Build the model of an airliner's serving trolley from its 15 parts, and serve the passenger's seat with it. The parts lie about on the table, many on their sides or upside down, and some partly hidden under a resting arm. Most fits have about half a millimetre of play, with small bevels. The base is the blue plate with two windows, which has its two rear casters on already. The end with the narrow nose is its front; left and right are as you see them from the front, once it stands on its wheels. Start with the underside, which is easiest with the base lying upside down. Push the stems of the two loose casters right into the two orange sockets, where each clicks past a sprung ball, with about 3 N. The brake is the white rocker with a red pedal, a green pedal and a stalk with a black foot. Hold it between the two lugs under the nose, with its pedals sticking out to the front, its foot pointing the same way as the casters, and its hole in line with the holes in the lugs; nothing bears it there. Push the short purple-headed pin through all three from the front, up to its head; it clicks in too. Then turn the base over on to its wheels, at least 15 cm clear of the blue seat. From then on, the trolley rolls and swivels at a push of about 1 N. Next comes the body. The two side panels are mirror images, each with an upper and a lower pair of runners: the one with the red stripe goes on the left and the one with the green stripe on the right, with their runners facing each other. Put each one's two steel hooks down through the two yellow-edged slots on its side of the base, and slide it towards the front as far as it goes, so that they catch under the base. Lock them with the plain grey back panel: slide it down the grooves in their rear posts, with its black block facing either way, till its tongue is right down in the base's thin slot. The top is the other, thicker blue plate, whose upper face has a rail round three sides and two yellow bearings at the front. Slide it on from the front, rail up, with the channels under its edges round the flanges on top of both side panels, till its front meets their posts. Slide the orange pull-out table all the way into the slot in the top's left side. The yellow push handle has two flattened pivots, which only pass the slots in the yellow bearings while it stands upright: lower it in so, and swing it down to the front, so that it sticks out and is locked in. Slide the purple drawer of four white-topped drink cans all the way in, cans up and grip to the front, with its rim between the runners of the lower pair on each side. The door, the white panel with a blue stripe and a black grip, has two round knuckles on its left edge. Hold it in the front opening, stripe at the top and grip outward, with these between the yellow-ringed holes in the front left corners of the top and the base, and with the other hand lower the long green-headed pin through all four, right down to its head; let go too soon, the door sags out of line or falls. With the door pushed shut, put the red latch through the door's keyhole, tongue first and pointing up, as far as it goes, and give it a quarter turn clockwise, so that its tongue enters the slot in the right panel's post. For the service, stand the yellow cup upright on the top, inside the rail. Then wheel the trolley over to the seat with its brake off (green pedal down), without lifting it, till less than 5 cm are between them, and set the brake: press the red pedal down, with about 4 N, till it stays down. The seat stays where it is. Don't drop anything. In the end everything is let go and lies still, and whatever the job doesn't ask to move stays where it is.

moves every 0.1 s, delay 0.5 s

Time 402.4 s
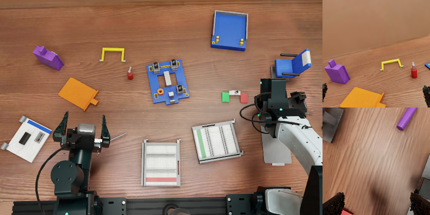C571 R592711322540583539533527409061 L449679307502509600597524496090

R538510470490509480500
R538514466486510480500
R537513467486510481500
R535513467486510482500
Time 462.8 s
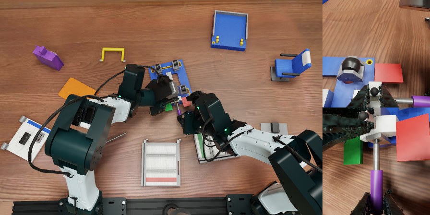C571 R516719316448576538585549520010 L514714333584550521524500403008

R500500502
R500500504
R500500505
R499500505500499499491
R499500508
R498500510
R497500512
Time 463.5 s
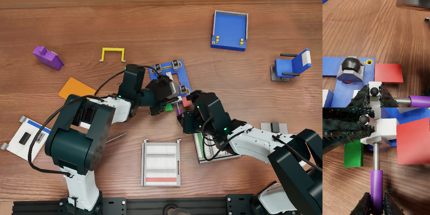C571 R516719317447576539585549520010 L514714332584550521524500403008

R497500513
R498497512501501500491 L501501497499501500493
R499494512503501500491 L502502494498502499493
R499491512504502501491 L503502492497503499493
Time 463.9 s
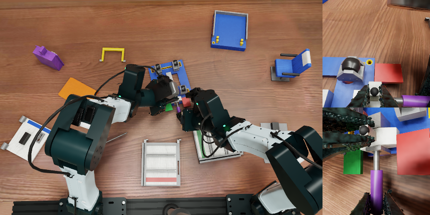C571 R515719319448576538585548520010 L514714332584550520524500403008

R499489515505502501491 L504503489497504499493
R499488515505502501491 L504503490497504499493
R498489515505502501491 L504503490497504499493
R498489515506502501491 L504503490497504499493
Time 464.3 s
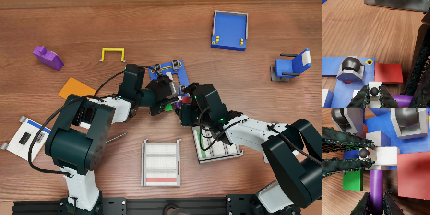C571 R514719323448576538585548520010 L514714332584550521524500403008

R498491512505502501491 L503502492497503499493
R498492509504501501491 L502501494498502499493
R498494507503501500491 L501501496
R498495506 L500501497
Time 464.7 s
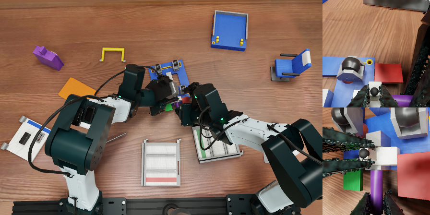C571 R514719323448576538585548520010 L514714332584550521524500403008

R498496504502500500491 L500500498499501499493
R499498502501500500491 L500499500
R498498501 L499500500499500499493
R498498502
R498498501
R499498501
R499498501
R498498502
R498498501
R499498501
R499499501
R499499502
R500499502
R500499502
R500499502
R501499502
R501499502500501500532 L500500500500500500532
R501499502500501500532 L501500500500500500532
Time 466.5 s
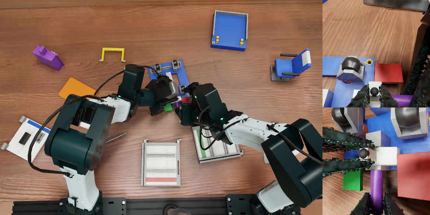C571 R514719323447576538585549520010 L514714332584549520524499403008

R500500500500500500521 L499502502501499501520
R500501498 L499504503501499503500
R500501498 L500504502501499503500
R500501498 L500503502501499503500
R500501498 L499503503501499503500
R501501498 L499503503501499503500
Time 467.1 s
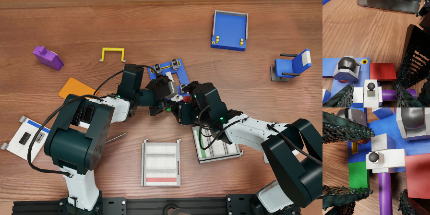C571 R514718324448576539585548521040 L514713332586547519522498403038

R505496496 L494498501
R509491494 L489493499
R511486492 L485488499
R512482492 L483484500504499499500
R511484491 L483483501505499498500
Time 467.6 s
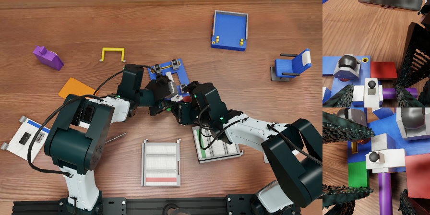C571 R514718324448576539585548521040 L514714332585549519523498403038

R510490488 L485483501504500498500
R510495487 L486483501504500498500
R510497486 L486483502505499498500
R510497486 L486482503505499498500
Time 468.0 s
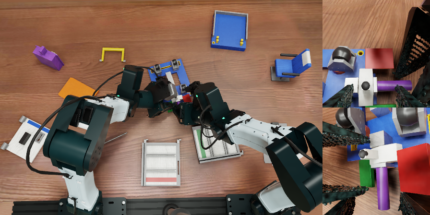C571 R516716323448576539586548520040 L512715330584551517522496403038

R509497486 L486483502504499499500
R508498487 L488485502504499499500
R506501488 L491486504505499498500
R505503488497498500500 L493487504504499498500
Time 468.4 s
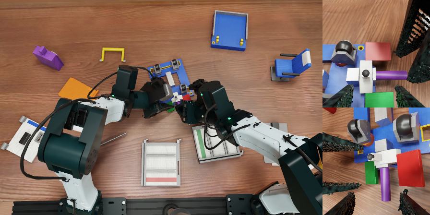C571 R517712323448575541585548520040 L509713329584551517522496402038

R505504488497498500500 L493489503503499498500
R504503489497498500500 L493489504503498499500
R504503490 L493489504504498499500
R502502492 L495491503503499499500
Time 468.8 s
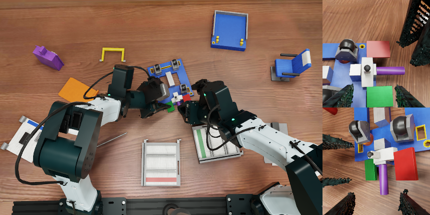C571 R519709322449575541586547520040 L507711329584551517522496402038

R501502494 L497495501
R500501497 L499498501
hold
hold
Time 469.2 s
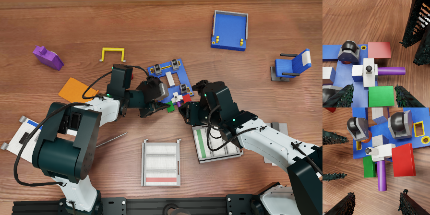C571 R520710321449576540586547520040 L506710329585550518522498402038

hold
R494490508499500493500 L488491503498492502500
R488479517497499486500 L476482505496485505500
R480471539501498483500 L467475508494480506500
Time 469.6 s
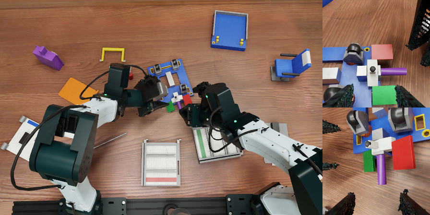C571 R520710319448576539585548520040 L505709330585550519522499403038

R475474553505497482500 L465476512494477507500
R484491540504498484500 L474488510494482506500
R487499538503498483500 L474491509494482506500
R487499541501497481500 L472490509493480506500
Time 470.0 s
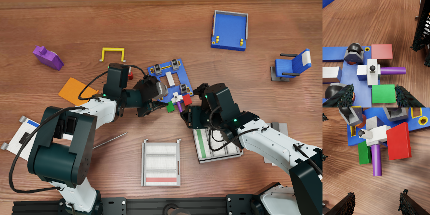C571 R521711317452582533588545517040 L504707329584550521525499403038

R485498539503497485500 L475489510495482505500
R485498539503496485500 L475486511496482505500
R487499534502496485500 L475488511495482504500
R485500537502495486500 L475485513497482504500
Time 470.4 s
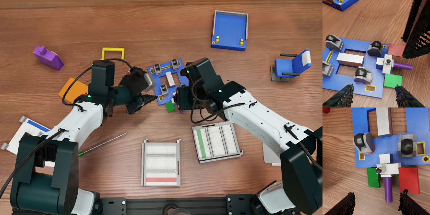C571 R516704329465589530593530520040 L494698331576555533542497409038

R488502527503496489500 L482485514499486503500
R489507522503497491500 L484485514499487503500
R491510518502497492500 L485486514499488503500
R490512517502497493500 L485484515500489503500
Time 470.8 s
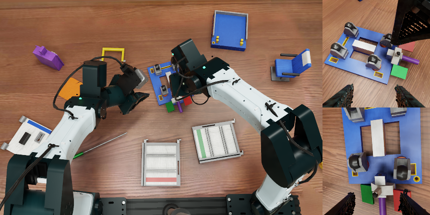C571 R513703338478594526596516522040 L487694331568561541556493417038

R491512515502498493500 L487484515501490502500
R492511513501498494500 L488485514501491502500
R491510513502498494500 L489486512501491502500
R491511512502498495500 L489486513501491502500
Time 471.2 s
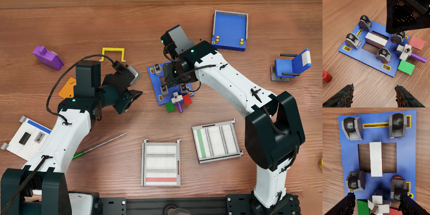C571 R511703346486596525597507525040 L482692331561564547566492425038

R491511512501498494500 L489486513501491502500
R492510509501499495500 L490487512502493502500
R492509508502499496500 L493489511502494502500
R493507506502499497500 L495490511502496501500
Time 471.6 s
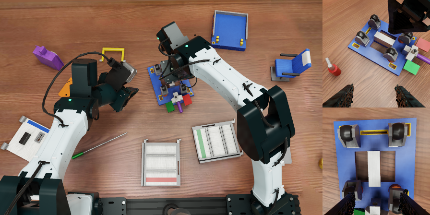C571 R510705349490597524596503527040 L479690332557566550571492430038

R493506506502499497500 L496491510501496501500
R492506505502499497500 L496492510501497501500
R492506505502499497500 L496491510502497501500
R495506503 L497494508501497501500
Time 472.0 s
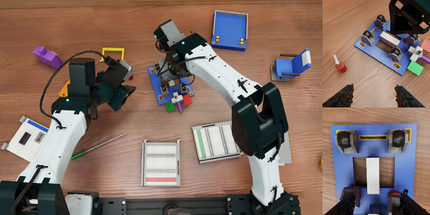C571 R510706351492597523596501527040 L477688333554566552574492433038

R497504503 L498499505
R499501503 L499501503
R499499502 L500502501
L500503500
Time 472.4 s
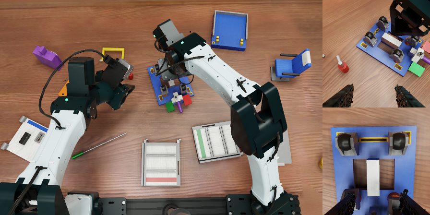C571 R509707352493597524596500528040 L476687334553566553575493434038

L501503500
L501503500
L501502500
hold
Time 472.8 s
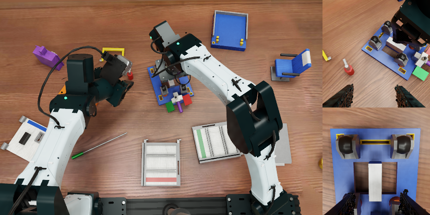C571 R508708352495597525596498528040 L475685336551566556577495436038

hold
hold
R500510502
R499518505
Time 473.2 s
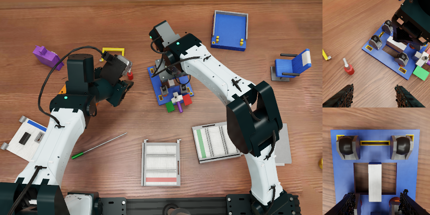C571 R508708352495597525596498528040 L475686336551566555577494436038

R500523504
R503521500
R504518499
R505517499
R505518498497501499500
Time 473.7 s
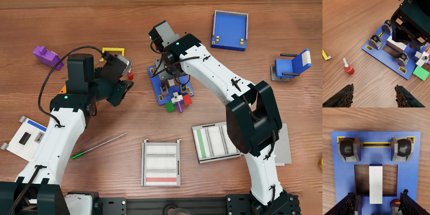C571 R507709353494596526596498529040 L475686336551566555577494436038

R506519496497501499500
R507517497497501499500
R507517497497501499500
R508519496496501499500
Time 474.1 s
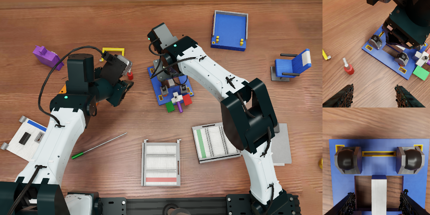C571 R506713355494596527596498529040 L475686336550566555577494436038

R507518495497501499500
R507514495497500499500
R508511494496500499500
R509511493496501498500
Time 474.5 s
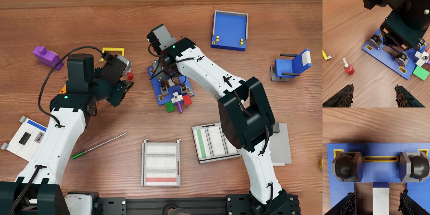C571 R505716356493596528596498529040 L475686336550566555577494436038

R508511493496501499500
R508510493497500499500
R507509493497500499493
R504504497498500500493
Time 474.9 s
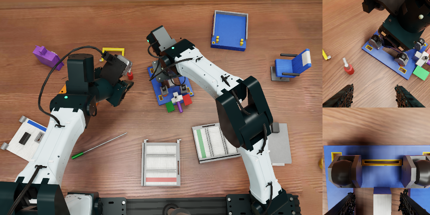C571 R505718357493596528596499529040 L475686336550566555577494436038

hold
hold
R502499501
hold
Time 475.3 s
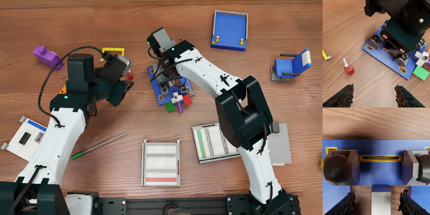C571 R506720355495596526596498529039 L475686336550566555577494436038

R501499500500500500494
R500499500500500500494
hold
hold
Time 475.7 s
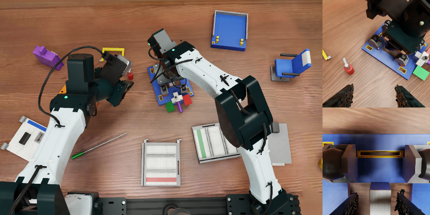C571 R506720355494597525596498529034 L475686336550566555577494436038

hold
hold
R500499500500500500480
R500499500500500500480
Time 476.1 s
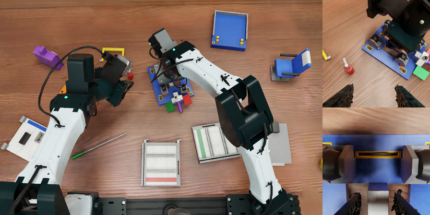C571 R506720355494597525596498529029 L475686336550566555577494436038

R500499500500500500491
R499499500500500500492
R499499500500500500492
hold
hold
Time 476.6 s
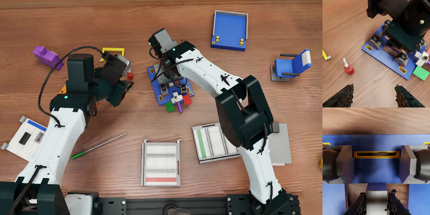C571 R506720355494597525596498529018 L475686336550566555577494436038

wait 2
R500485500
R500470500500501500490
R500463503502505507490
R498458510507509514490
R500456512509513520490
R504454509508515522490
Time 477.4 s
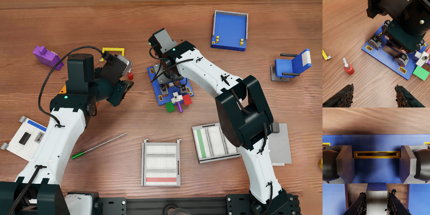C571 R507720355495597524596498529018 L475686336550566555577494436038

R504455508507516524490 L505501501499498493500
R503458506507516525490 L511502503498496486500
R502461503506515526490 L515505503495494480500
R502462502505514526490 L516514497490493477500
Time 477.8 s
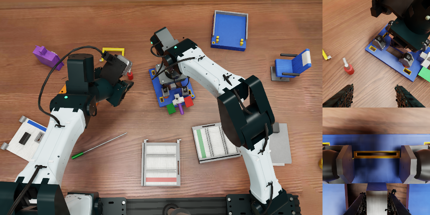C571 R508719353493598520597502525018 L475686336550566555577494436038

R501460503504513527490 L516518494486494475500
R501459503504513527490 L517517493485495474500
R501458503504512528490 L518516493485496474500
R501457502505511529490 L518516493484496474500
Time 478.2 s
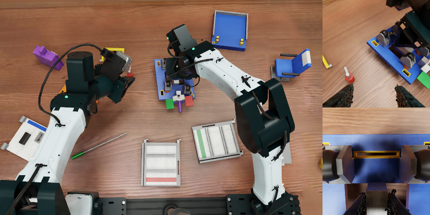C571 R512714355478594527598520510018 L477683339554560559578492437038

R501457502504510529490 L518516492482498474505
R501457500503509529490 L519517492481499475505
R501457500503508530490 L519516492480501475500
R502456499503507530490 L520516491480502476500
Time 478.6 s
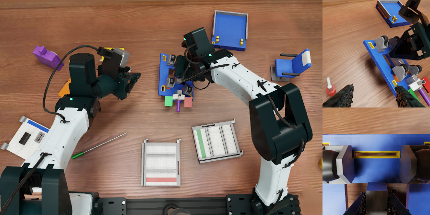C571 R515711355463587533592540496018 L481684341564549560576471443038

R503455499503505531490 L520516491479503476500
R503455498503504531490 L520516490478504477500
R503454497503502531490 L519516490477505477500
R503454495502500531490 L519515491476506478500
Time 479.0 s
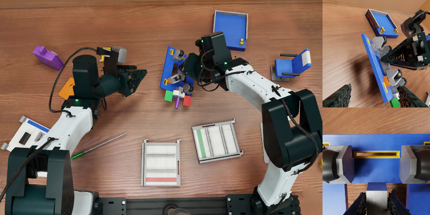C571 R519707356448576540578561486018 L486685344573537558568448448042

R504453494502498531490 L519514492476507479500
R505453493502496531490 L520512493476508480500
R507454492501493530490 L520507496477509481505
R508457491500491529490 L520504499477510482505
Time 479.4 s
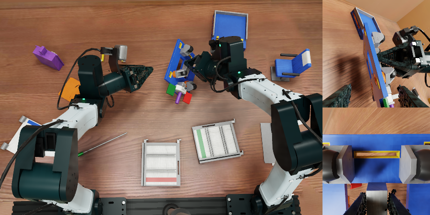C571 R523703358435559547558579481018 L491686346582525552551428454042

R510462489498487528490 L519504499477510484500
R511470488495484526490 L519505499476511485500
R506484486492486518490 L520504498476512486500
R499491487492490511490 L520505499476513487500
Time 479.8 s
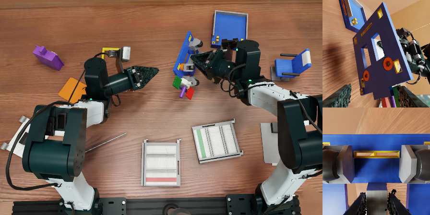C571 R527695359423538552534593483018 L497690345589516542532411467044

R495489490496493506490 L519505498475514489500
R496489493500495504490 L519507498474514491500
R497490495501496503490 L518505497478511494500
R497491496502497502490 L517504497484508496500
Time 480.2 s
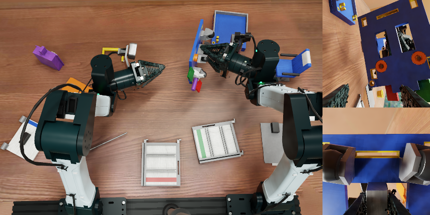C571 R532684360413514548509599488018 L502691347595507531514403481047

R498494497 L515502497489505497500
R499495498 L512502498492503498500
R499496499 L511504499493502499500
R500497500 L510503500494502499500
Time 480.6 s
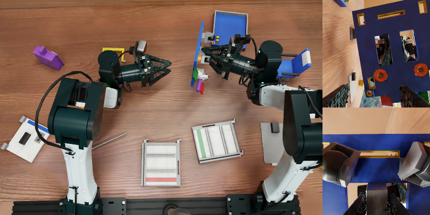C571 R532684358410511542503598482018 L508692349599501517501400500047

R500497500 L511504500495501499500
R500498500 L510504499495501499500
R500498500 L507504499497500499500
R500498500 L504503500
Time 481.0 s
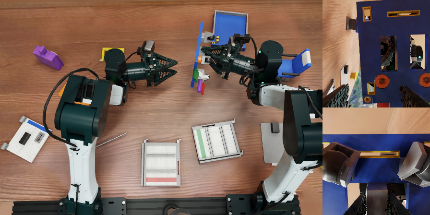C571 R532682358409509540502598483018 L513692349599499511498401510047

R500498500 L502503501
R500498500 L502503501
R500498500 L502503500
R500498500 L501503500
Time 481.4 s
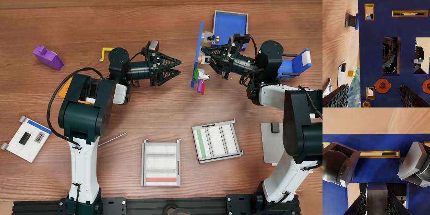C571 R532682358409509540502599483018 L515692349600499509498401514047

L501502500
L500502501
hold
hold
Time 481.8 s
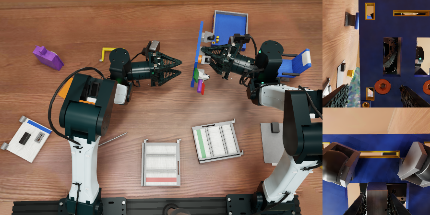C571 R532682358409509540502599483018 L516692349600499508497401515047

hold
hold
hold
hold
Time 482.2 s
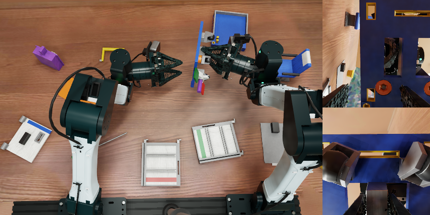C571 R532682358409509540502599483018 L516693349600498509497401515047

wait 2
L510502500
L517503501499501500500
L522502502
L516499505
L512496507
L510496507
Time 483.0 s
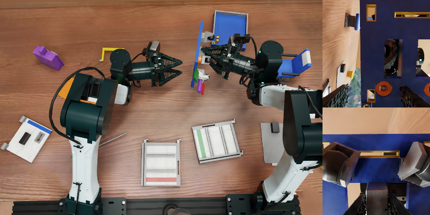C571 R532682357409509540502599483018 L516693349600498509497401515047

L511497507
L510497506
L509497506
L508497506
